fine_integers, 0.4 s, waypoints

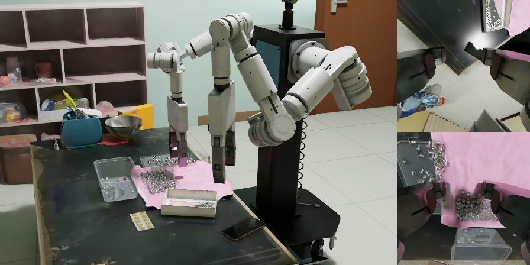R 417 -163 54, 0 1 -100, 1 100 1, 101. L 445 430 261, -7 -3 -100, -65 -75 7, 102. Camera 986 1676 887, -32 -88 -34, -94 34 0
41670,-16305,5379,-122,-31409,-194,10100,44515,42989,26097,28922,-10790,-807,10200

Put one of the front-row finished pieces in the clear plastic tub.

41605,-16522,4867,-18,-31425,-65,6527,44304,42810,25885,28896,-10808,-840,10200
